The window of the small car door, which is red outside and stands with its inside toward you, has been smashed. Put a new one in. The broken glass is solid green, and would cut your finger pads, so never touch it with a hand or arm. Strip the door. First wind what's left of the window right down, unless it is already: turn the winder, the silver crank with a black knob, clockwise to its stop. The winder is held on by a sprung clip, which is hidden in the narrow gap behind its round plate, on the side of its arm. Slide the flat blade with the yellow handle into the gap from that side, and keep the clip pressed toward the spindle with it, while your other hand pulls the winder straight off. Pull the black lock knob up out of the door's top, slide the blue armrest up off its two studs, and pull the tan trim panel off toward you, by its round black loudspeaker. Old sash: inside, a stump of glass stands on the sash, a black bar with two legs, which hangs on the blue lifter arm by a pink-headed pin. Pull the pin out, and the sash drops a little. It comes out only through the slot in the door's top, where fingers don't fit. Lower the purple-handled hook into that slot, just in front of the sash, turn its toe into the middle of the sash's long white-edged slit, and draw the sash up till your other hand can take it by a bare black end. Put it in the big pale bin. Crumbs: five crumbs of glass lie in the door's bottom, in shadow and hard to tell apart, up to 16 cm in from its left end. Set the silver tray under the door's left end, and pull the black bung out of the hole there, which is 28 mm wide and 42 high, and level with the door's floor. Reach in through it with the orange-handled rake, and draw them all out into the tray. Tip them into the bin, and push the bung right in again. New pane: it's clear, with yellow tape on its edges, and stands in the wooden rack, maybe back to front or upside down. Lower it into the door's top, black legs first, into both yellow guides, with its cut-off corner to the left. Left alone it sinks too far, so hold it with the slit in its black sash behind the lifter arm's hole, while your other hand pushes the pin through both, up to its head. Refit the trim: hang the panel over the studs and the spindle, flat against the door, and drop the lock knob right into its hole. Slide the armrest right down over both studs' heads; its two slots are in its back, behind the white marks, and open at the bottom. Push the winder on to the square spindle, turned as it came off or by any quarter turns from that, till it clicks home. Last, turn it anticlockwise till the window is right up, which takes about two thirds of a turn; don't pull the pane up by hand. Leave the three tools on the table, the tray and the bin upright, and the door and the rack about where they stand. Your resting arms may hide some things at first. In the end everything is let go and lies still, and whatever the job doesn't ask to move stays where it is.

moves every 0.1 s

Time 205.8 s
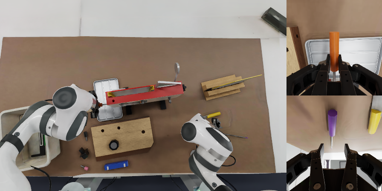C582 R607702229571569491512500599047e599574155 L444698264502600501487500599019e408578162

L514501505501497502490
L512501504501497502490
L508501504501497502490
L504501503501497502490
L501503503501497503490
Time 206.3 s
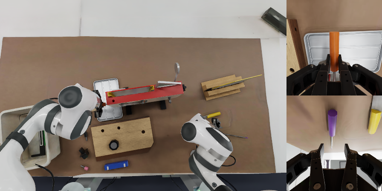C582 R607702229571569491512500599047e599574155 L448698265502600501487500599019e409579164

L500506503501497503490
L500508503501497503490
L500509503501498502490
L501509504501498502490
L501509504502498502490
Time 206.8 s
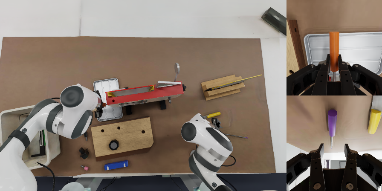C582 R607702229571569491512500599047e599574155 L448700264501600499487501599019e410579165

L501507505502498502490
L501506505502498502490
L501505505503498502490
L501504505503498502490
L501503505503498501490
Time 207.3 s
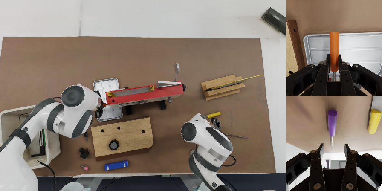C582 R607702229571569491512500599047e599574155 L448701264501600499487501599019e410580166

L501503505503497501490
L501503504502498501490
L500502502
hold
L498500501
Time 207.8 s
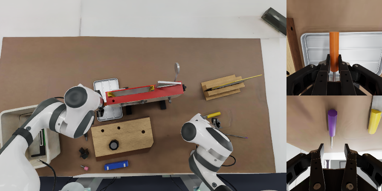C582 R607702229571569491512500599047e599574155 L448702265500600501485499599019e410580167

L498499500
L498499500
hold
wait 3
L497499499500500501490
L494500499500500502490
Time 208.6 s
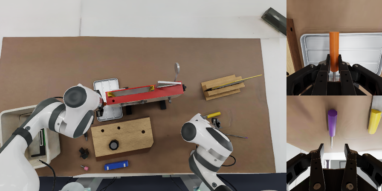C582 R607702229571569491512500599047e599574155 L448702266499600501485499599019e410580167

L491500499500500503490
L489500498500499504490
L486500497499499503490
L484500495499499503490
L480500494
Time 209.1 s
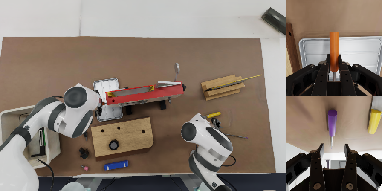C582 R607702229571569491512500599047e599574155 L445702266497600502486498599018e409580167

L477499493
L476498492
L474496492
L474495492
L473494492
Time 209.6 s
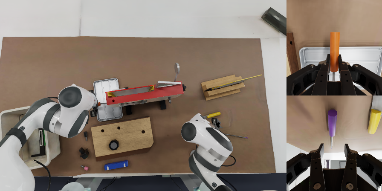C582 R607702229571569491512500599047e599574155 L439703265495600501484499599019e408579166

L474494492
L475495492
L476495492
L477495492
L477495492
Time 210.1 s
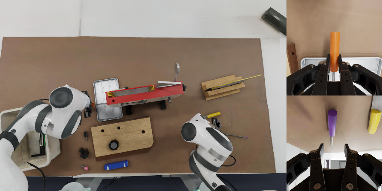C582 R607702229571569491512500599047e599574155 L431703264494600500483499599019e407579164

L478496492
L478496492500502500490
L478496492
L478496492
L478496492
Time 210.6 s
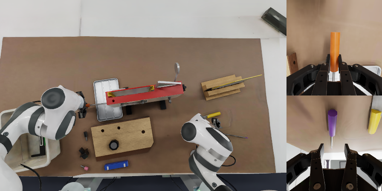C582 R607702229571569491512500599047e599574155 L424703263494600500483499599019e406578163

L478496492
L478495492
L480495492
L482495492501502500490
L484496492
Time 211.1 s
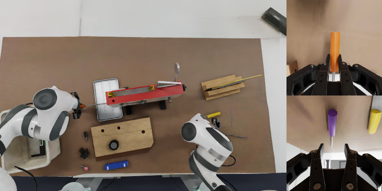C582 R607702229571569491512500599047e599574155 L418703263493600500483499599019e405577161

L485496492
L482496492500502501490
L479496491
L476496491
L472496490
L472496490
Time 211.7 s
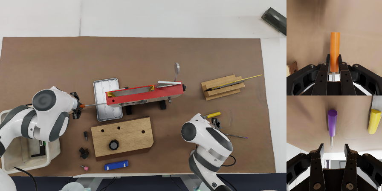C582 R607702229571569491512500599047e599574155 L418703263494600501484498599019e405577161

L472496490
L472496489
L472496489
L473496489
L473496489
L473496489
L473497489
L473497489
L473497489
L473497489
L473497489
L473497489
L500500500500500500490
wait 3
L502499498500499500490
L505497496500498501490
L506495495
L507492494499497501490
L506487494499497501490
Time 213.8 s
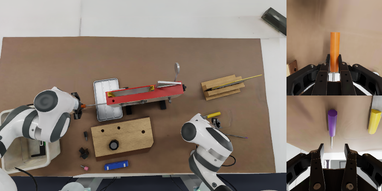C582 R607702229571569491512500599047e599574155 L420703262493600501483498599019e405577160

L503482494
L498480495
L494480495
L489484494
L485488494
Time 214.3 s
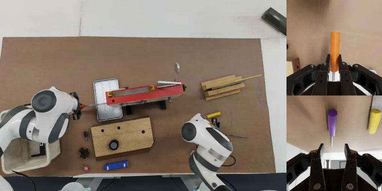C582 R607702229571569491512500599047e599574155 L419699262493600501482497598019e405577158

L484493494
L484497494
L487501494
L490503494
L492505495
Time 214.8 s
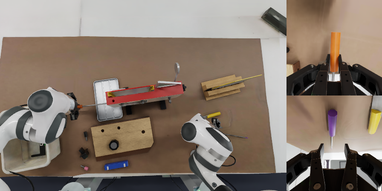C582 R607702229571569491512500599047e599574155 L416699261492600500480498598019e404576158

L494507496
L496506497
L496505497
L499504498
L501504498
L504504499
L507504499
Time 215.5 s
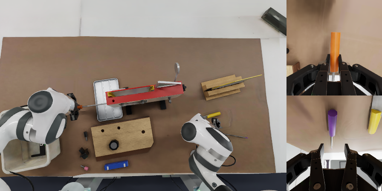C582 R607702229571569491512500599047e599574155 L416700261492600501480498598019e404576158

L509504499
L511504500
L511504500
L512504501
L512504502
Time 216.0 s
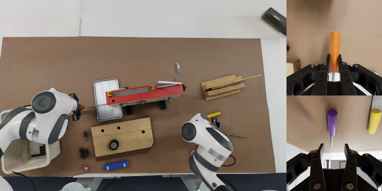C582 R607702229571569491512500599047e599574155 L419700261493600501481498598019e405577158

L512504502
L512503503
L512503503
L509502504
L507502503
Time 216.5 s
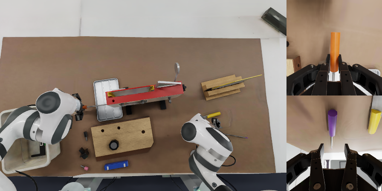C582 R607702229571569491512500599047e599574155 L422701261493600501482498598019e405577159

L504502503
L503502503
L503502502
L503502502
L503501502
L502501502
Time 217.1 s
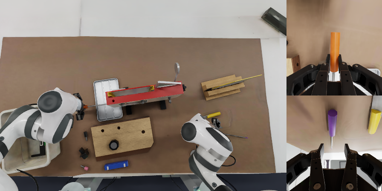C582 R607702229571570491512500599047e599574155 L423701261493600501481498598019e405577159

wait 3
L499499498
L499499498
L499499498
L499499498
L499499498
L499499498
L497499498
L494499497499499501490
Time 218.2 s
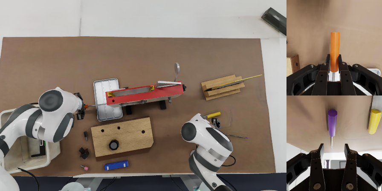C582 R607702229571570491512500599047e599574155 L423702262492600500481498598019e405577160

L492499497
L490499497499499502490
L490498497
L490498497
L489498497
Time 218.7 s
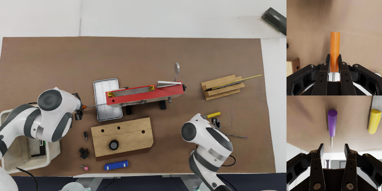C582 R607702229571570491512500599047e599574155 L420702261491600499480499598019e405577160

L488498497
L486498497
L485498497
L484498496501501501490
L484497496
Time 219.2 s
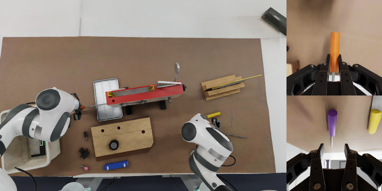C582 R607702229571570491512500599047e599574155 L418702261490599498480500598019e405577160

L484497496
L484497496
L484497496
L484497496
L484498496
L484498495
L484498495
L484498495
L484498496
L484498496
L484498496
L484499495
L484499495
L489498496
L494498497
L498498498500500501490
L503498499
L504494499
L505490499
L505486498
L505483498
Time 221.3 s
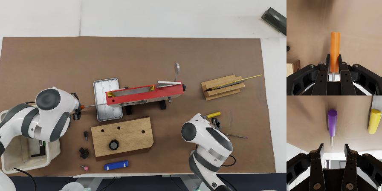C582 R607702229571570491512500599047e599574155 L418701261489599498480500598019e405577160

L500484497
L495486496
L489490495
L484493494
L479495493
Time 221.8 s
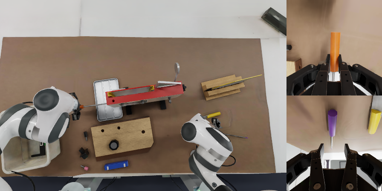C582 R607702229571570491512500599047e599574155 L419698261489599499480499598019e405577158

L475496493
L472496493
L469496493
L468498494
L468500494
L468502494
L468505494
L469507494
L469509494
L469511494
L469513494
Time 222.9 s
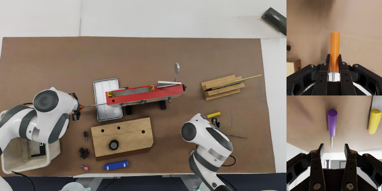C582 R607702229571570491512500599047e599574155 L418699261489599500480498598019e405577158

L469511495
L469510495
L473508496
L477507496
L481507497
L485507497
L488507498
L492507498
L496507498
L499506499
L503506499
L507506500
L507506500
L507506500
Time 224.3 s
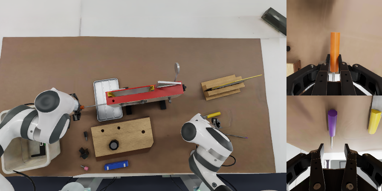C582 R607702229571570491512500599047e599574155 L418700260489599499480498598019e405577158

L507505501
L507505501
L507505501
L507505501
L506504502
L504503502
